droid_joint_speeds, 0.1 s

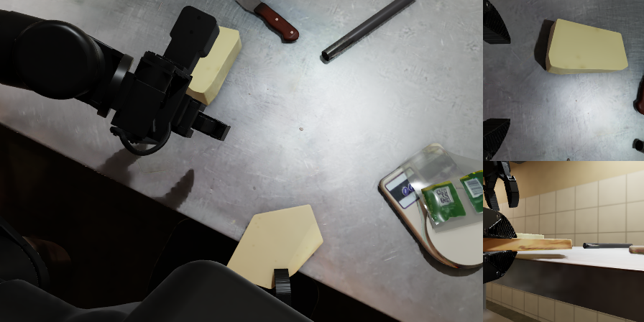R joints 40 -35 55 -104 -97 -37 46, 135 -51 20, 89 46 0, 0 -1 -100, 13. L joints 60 109 44 -143 144 14 65, 313 210 128, 27 -1 -96, -3 -100 0, 90. Camera 148 38 778, 19 9 -98, 44 -90 0

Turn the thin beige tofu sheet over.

[0.09, -0.18, 0.01, -0.35, 1.56, -0.75, -1.13, 0.93, 0.00, 0.00, 0.00, 0.00, 0.00, 0.00, 0.00, 0.16]
